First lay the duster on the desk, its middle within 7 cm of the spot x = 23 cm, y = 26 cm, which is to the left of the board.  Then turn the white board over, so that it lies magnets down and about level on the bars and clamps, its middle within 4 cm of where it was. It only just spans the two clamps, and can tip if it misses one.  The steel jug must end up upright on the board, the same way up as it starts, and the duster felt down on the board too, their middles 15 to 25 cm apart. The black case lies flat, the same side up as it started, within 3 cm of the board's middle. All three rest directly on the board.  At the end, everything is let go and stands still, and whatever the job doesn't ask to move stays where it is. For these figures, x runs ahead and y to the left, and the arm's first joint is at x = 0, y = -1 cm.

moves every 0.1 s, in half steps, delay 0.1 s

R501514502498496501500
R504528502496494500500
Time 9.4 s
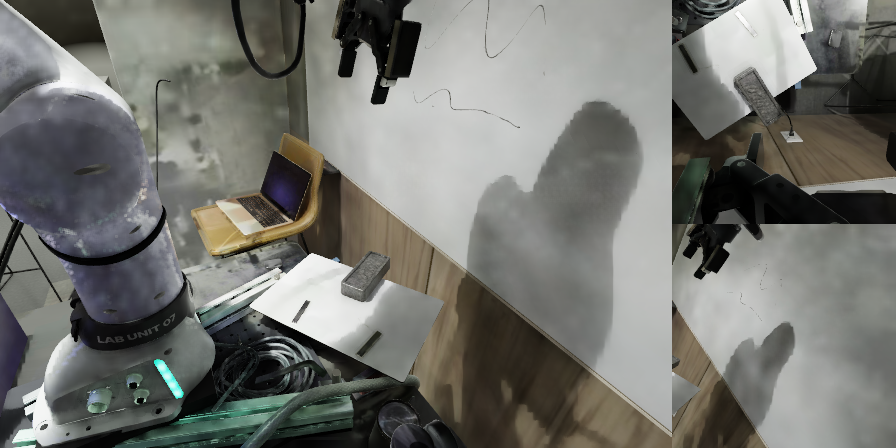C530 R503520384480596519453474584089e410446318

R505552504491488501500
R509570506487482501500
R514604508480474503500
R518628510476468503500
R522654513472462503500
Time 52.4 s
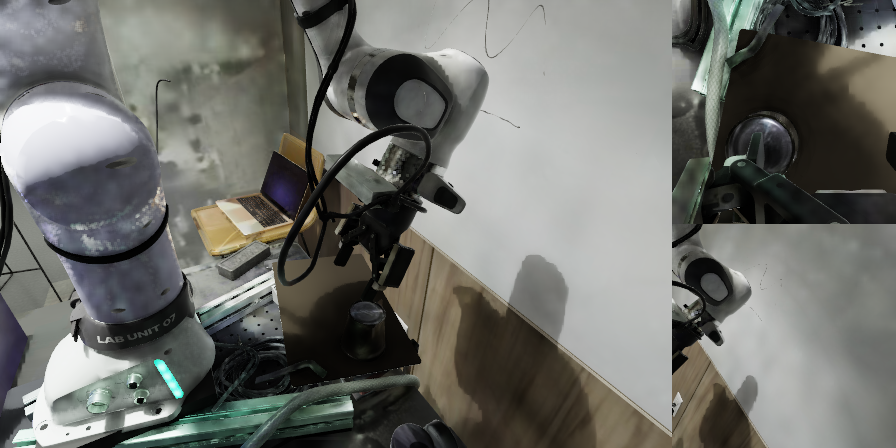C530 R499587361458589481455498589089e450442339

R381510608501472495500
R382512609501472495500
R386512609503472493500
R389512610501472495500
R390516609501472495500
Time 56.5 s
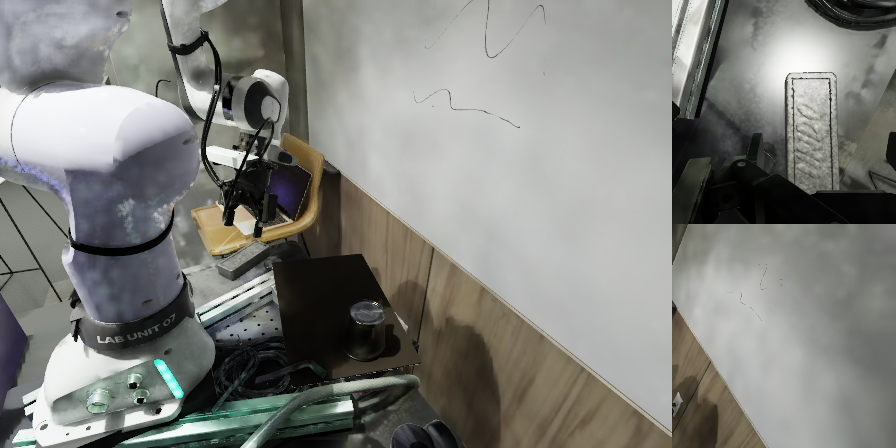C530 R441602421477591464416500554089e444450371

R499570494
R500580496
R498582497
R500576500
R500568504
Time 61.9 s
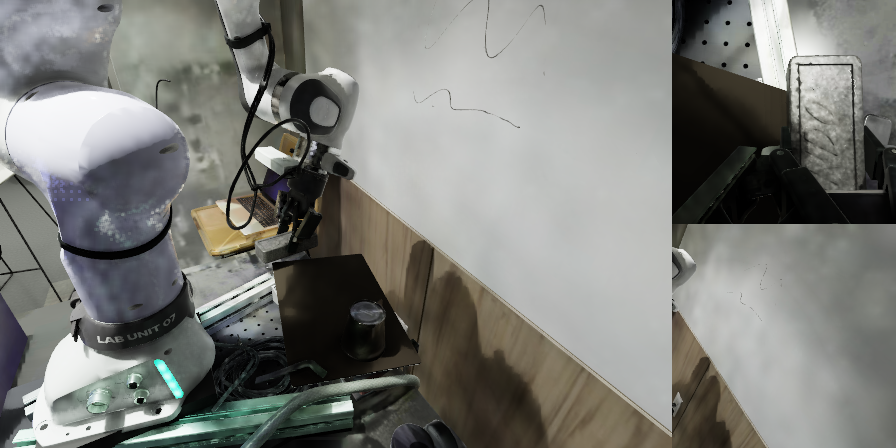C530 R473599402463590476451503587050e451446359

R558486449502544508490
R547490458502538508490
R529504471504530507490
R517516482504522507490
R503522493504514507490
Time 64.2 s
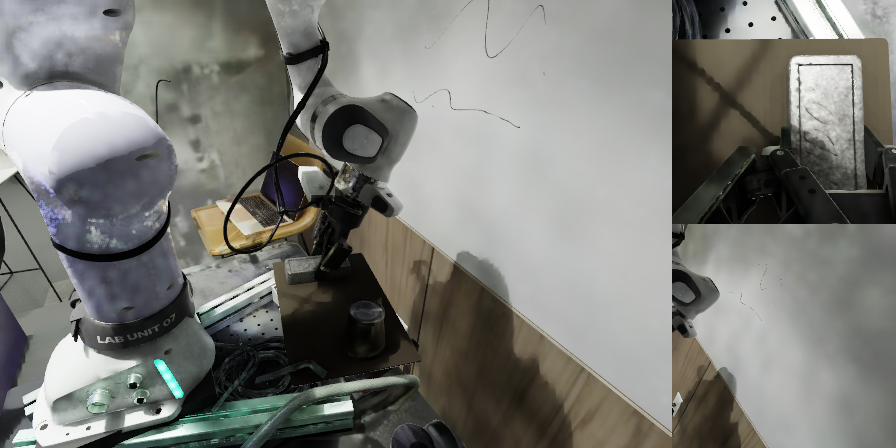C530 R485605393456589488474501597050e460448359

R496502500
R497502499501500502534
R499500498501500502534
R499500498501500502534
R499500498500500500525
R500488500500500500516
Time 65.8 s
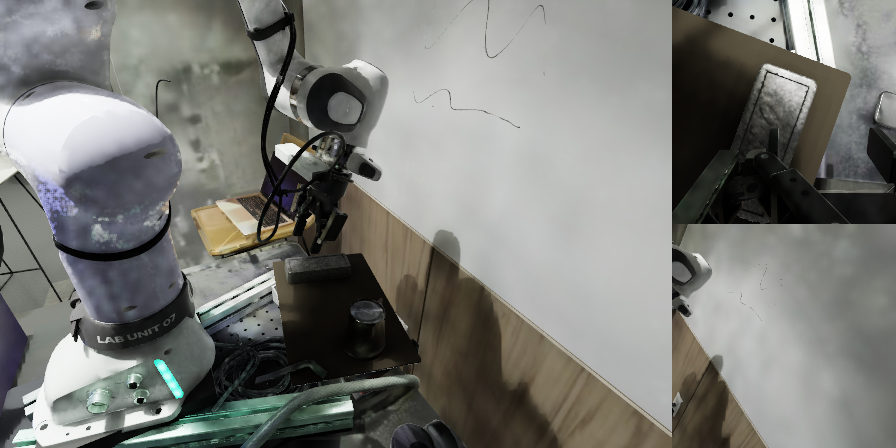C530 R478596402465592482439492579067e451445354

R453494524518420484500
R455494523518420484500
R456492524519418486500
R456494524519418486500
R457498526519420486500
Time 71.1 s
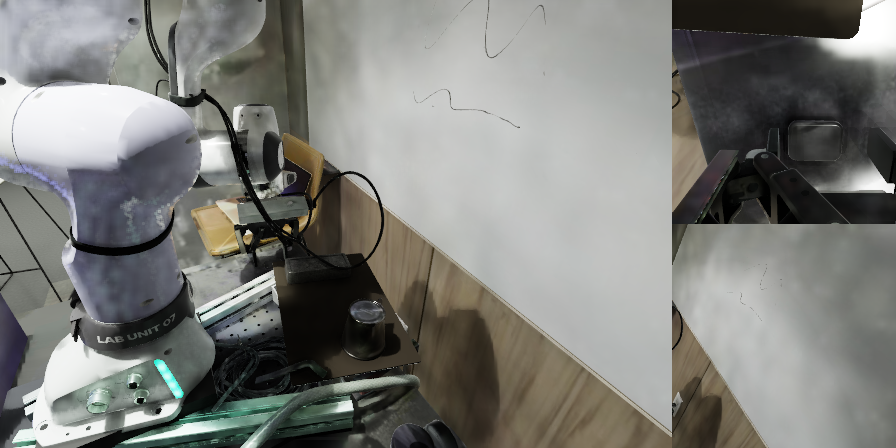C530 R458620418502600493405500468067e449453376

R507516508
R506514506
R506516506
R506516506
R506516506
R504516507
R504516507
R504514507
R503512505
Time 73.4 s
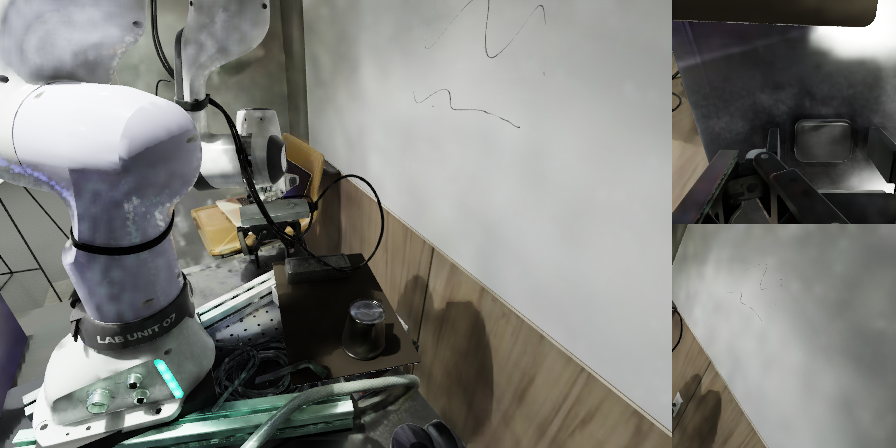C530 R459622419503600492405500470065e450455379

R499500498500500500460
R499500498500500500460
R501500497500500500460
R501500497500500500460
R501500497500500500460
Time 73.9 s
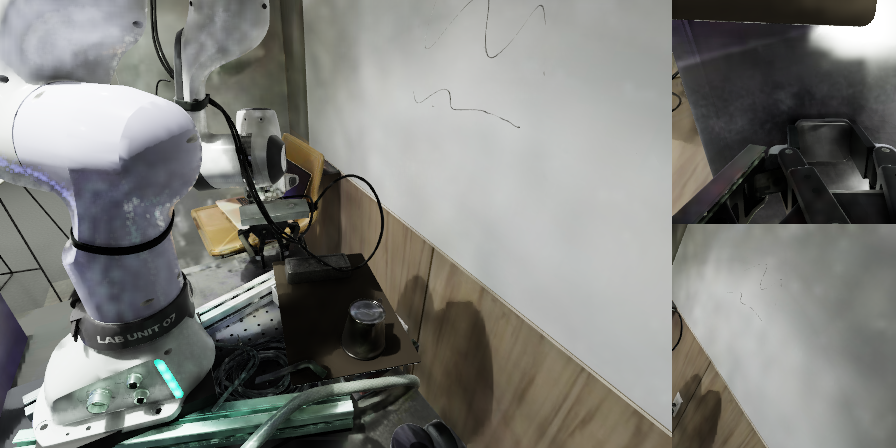C530 R459622419503600492405500470041e450455378

R501500497500500500460
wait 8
R499488498
R499476498
R499444498
R499414498
R501378497
R505356492
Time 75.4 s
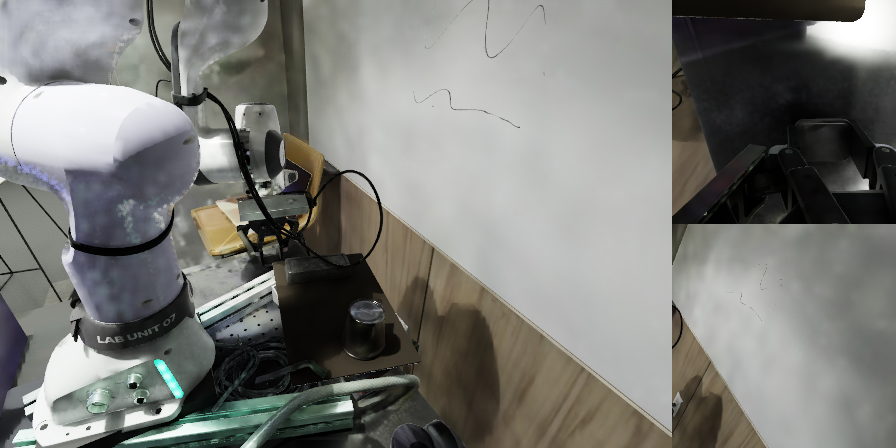C530 R458618420502600492404500471041e449452374

R512356481
R515364467
R530394445498498501490
R540422427498500504490
R561450400495502508490
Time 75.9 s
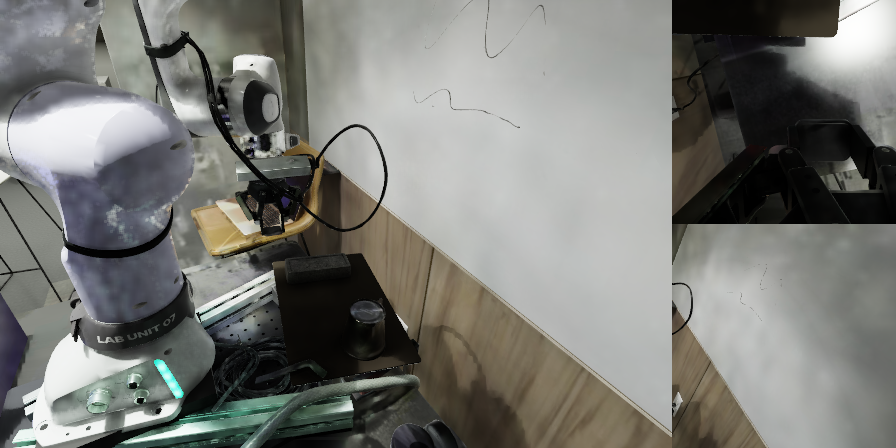C530 R461598418502600492404500471041e440443353

R579468380496504509490
R592478367495504510490
R597482359496506512490
R596482362497506511490
R596482365497504511490
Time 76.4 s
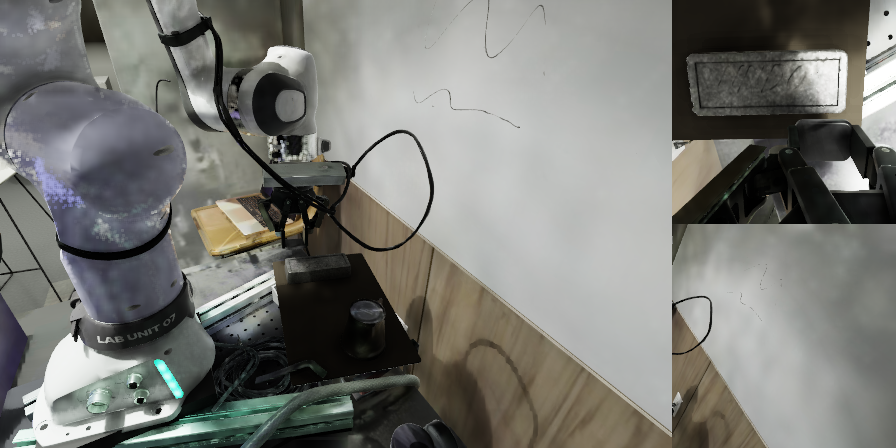C530 R477595397497599488403494476041e438441341

R587482377498502508490
R579484387498500508490
R563498408499500505490
R552510424501498502490
R536526448501498497490
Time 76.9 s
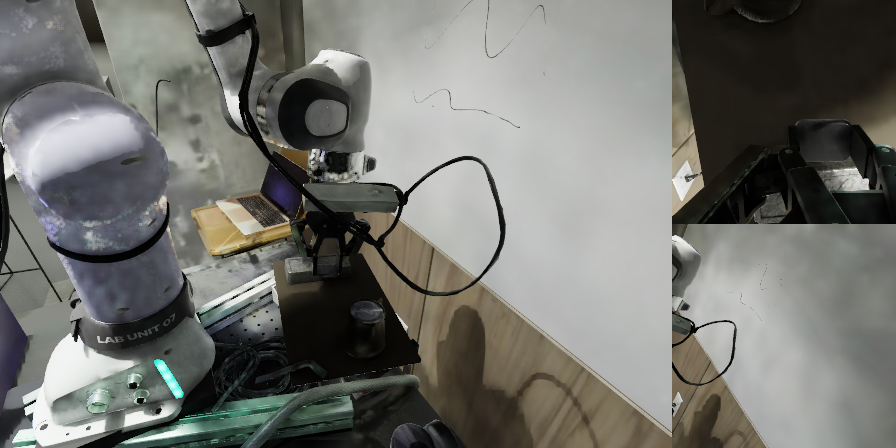C530 R493595376492599487402490481041e440441336

R525542468503496493490
R513550483505496492490
R508552490505496492490
R506546494504500495490
R507538496
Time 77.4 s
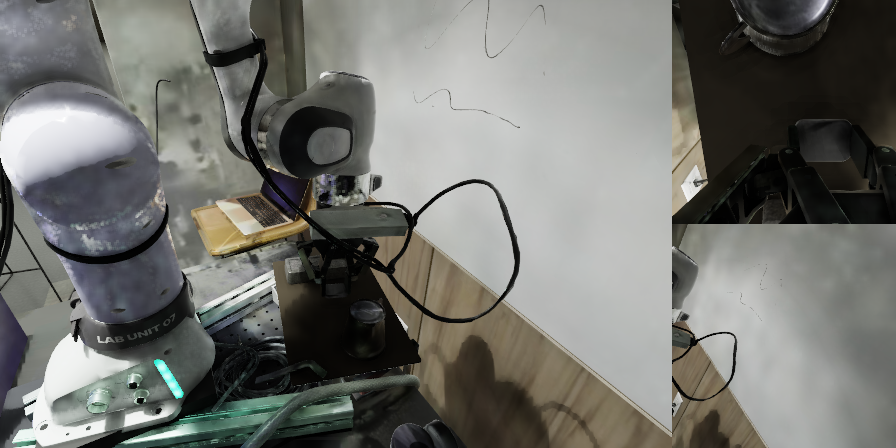C530 R496602371496599490402494479041e446441339

R508528498
R510522497
R512516497
R513512499
R515506498
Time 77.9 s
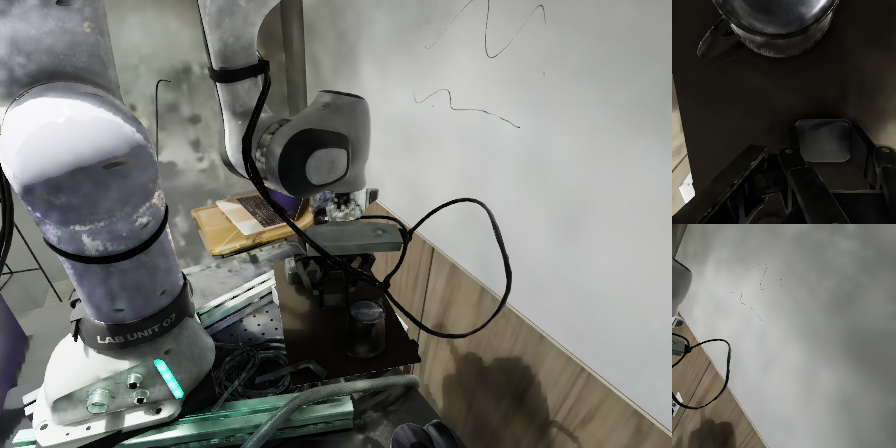C530 R495607371497599490402495480041e452443343

R516504500
R513504499
R513504499
R513504499
R513504499
R513504499
R512504497
R508504498
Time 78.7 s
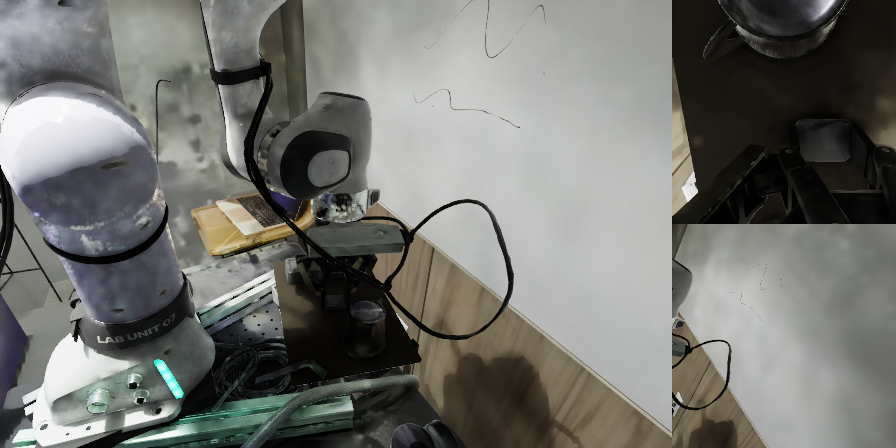C530 R496607371497600491402495480041e453443344

R504502500
hold
hold
R500502500498498501524
R499500498498498501524
R499500498498498501524
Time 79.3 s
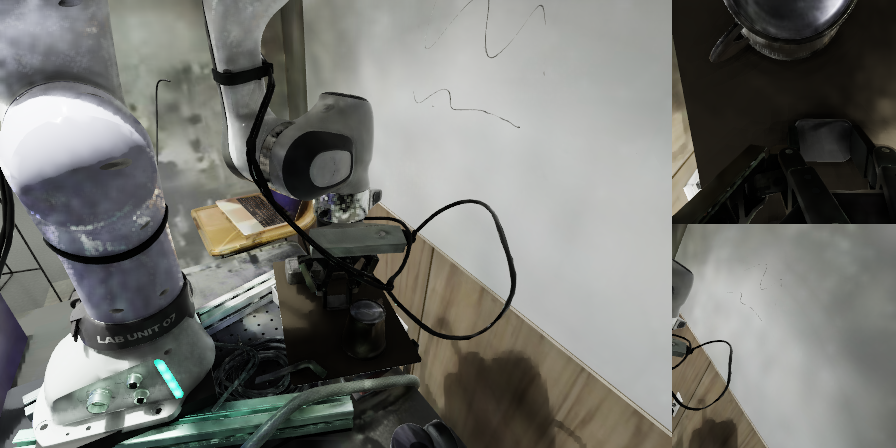C530 R496607371497600491402495480048e454443344

R500500500500500500516
R501488502499500498507
R502476503
R502452503
R502430503
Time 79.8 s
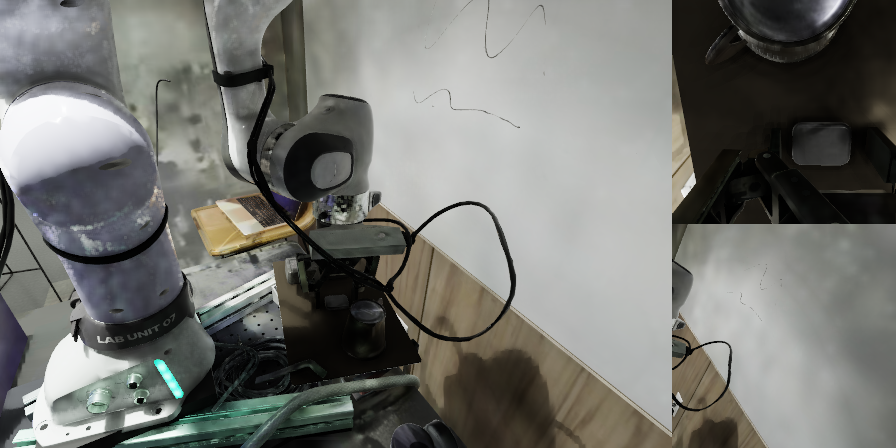C530 R496608370497599490402495480064e453443344

R503404505498500504500
R503388510498500508500
R504374514497498511500
R503370520498496513500
R498376520499496514500
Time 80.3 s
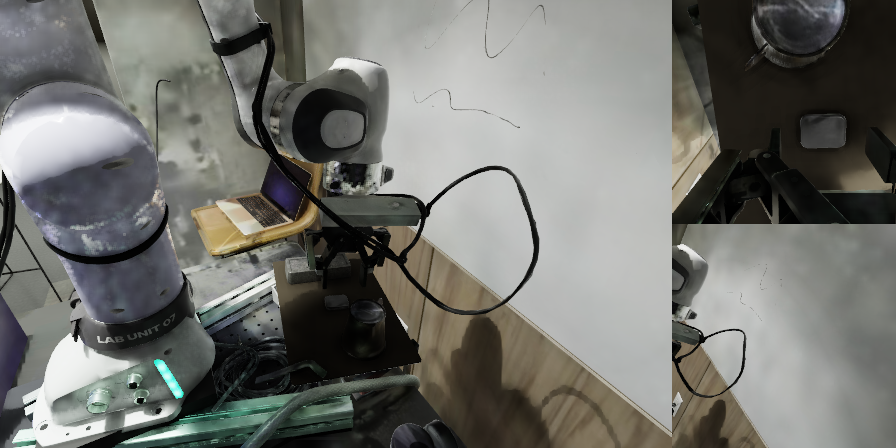C530 R500594370494599486402492482064e442441335

R494384520500496516500
R491402520502496515500
R488416519501496513500
R484434519503496512500
R481448519503496510500
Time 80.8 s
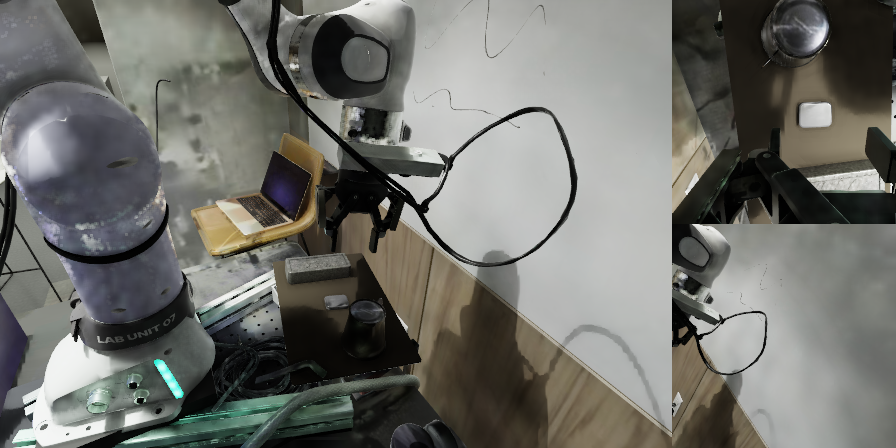C530 R503578370489598482403486483064e432441328

R478462518505494509500
R477472516505494509500
R474478516505494509500
R475480517507496508500
R475482517507496508500
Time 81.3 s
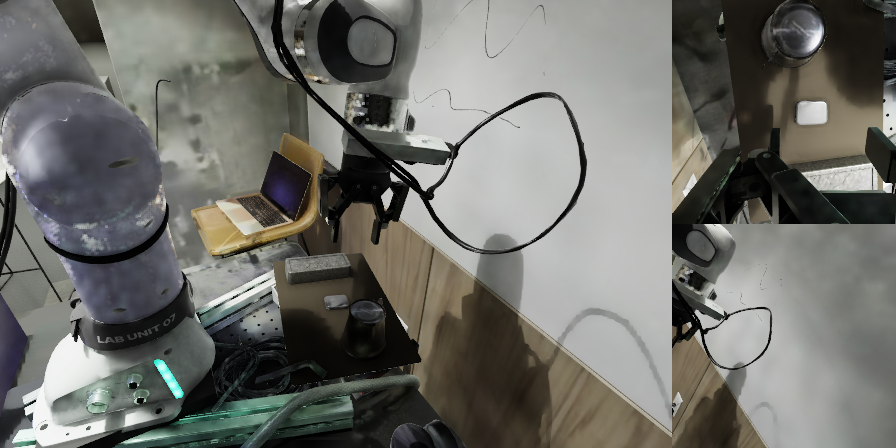C530 R503574371488597481403484483064e431441327

R477482516506496506500
R477482516506496506500
R477482516506496506500
R477482516506496506500
R477482516506496506500
R477482516506496506500
R481482514506496506500
R486486508504496502500
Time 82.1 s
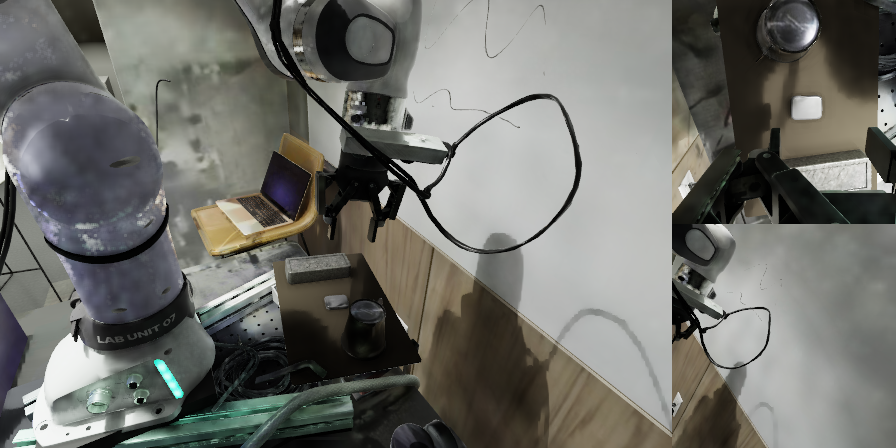C530 R502574372486597483403483482064e431441326

R493492504
R496496500
R496500500
R496502500
R496502500
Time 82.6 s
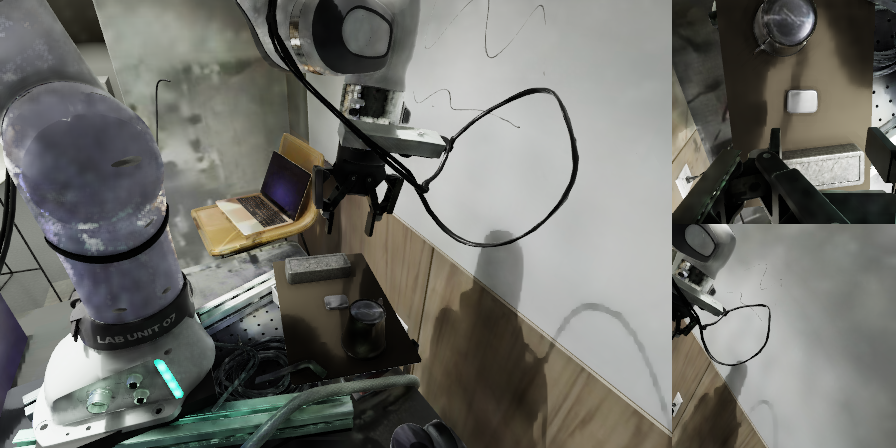C530 R501572373486598484403483480064e429441325

R496502500
R496502500
R496502500
R497502499
hold
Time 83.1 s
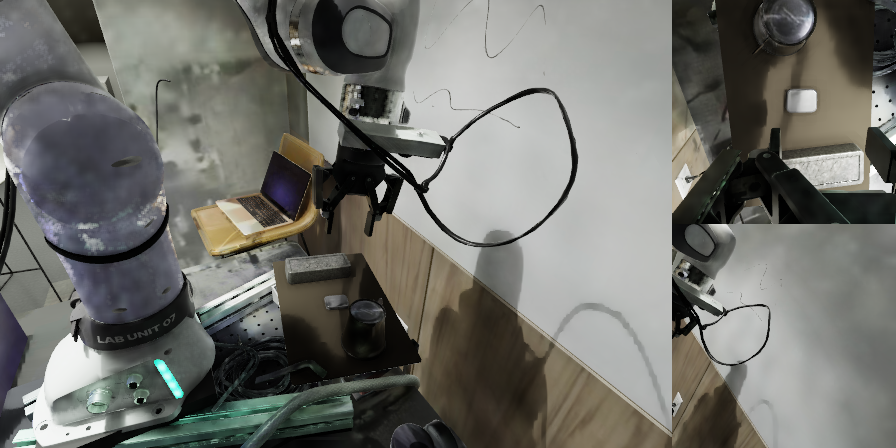C530 R501572373486598484404482480064e429441325

hold
hold
hold
hold
hold
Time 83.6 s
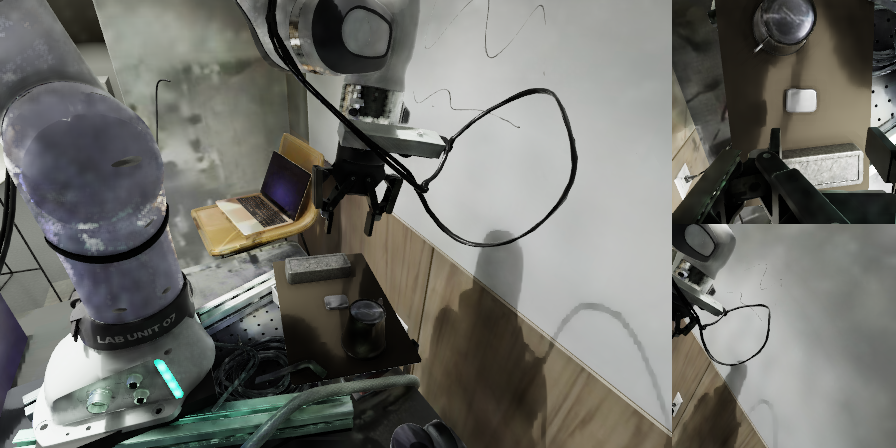C530 R501572373486598484404482480064e429441325

done
